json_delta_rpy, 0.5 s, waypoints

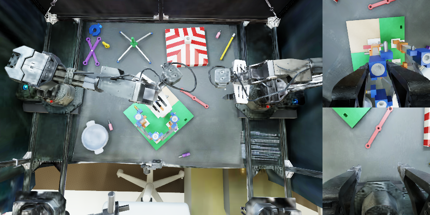R -7 -259 211, 1 33 -95, 100 0 1, 57. L -65 -1 272, 17 -22 -96, -75 -66 2, 26. Camera -218 -22 935, 18 1 -98, 3 -100 0

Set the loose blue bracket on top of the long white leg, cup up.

{"right": {"position": {"x": 0.0, "y": -0.2, "z": -0.2}, "rotation": {"roll": -0.1, "pitch": 0.0, "yaw": 0.0}, "grip": 0.95}, "left": {"position": {"x": -0.1, "y": 1.2, "z": -4.2}, "rotation": {"roll": 0.2, "pitch": -0.1, "yaw": 0.0}, "grip": 0.00}}
